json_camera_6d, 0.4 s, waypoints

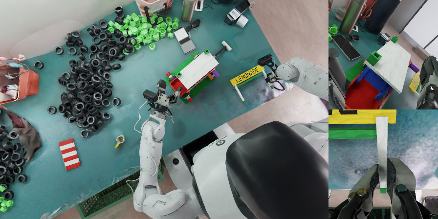R 600 -175 1225, 2 5 100, 88 -47 1, 9. L 37 -125 1027, 37 -93 -7, 74 34 -57, 99. Camera 1265, 0 -4 -100
{"right": {"position": [0.600, -0.175, 1.225], "rotation": [-0.472, -0.880, 0.051, 0.882, -0.472, 0.008], "gripper": 0.009}, "left": {"position": [0.037, -0.125, 1.027], "rotation": [-0.554, -0.163, -0.817, 0.745, 0.342, -0.573], "gripper": 0.099}}

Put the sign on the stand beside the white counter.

{"right": {"position": [0.599, -0.176, 1.224], "rotation": [-0.469, -0.882, 0.048, 0.883, -0.469, 0.009], "gripper": 0.000}, "left": {"position": [0.038, -0.125, 1.027], "rotation": [-0.554, -0.163, -0.817, 0.745, 0.342, -0.573], "gripper": 0.100}}
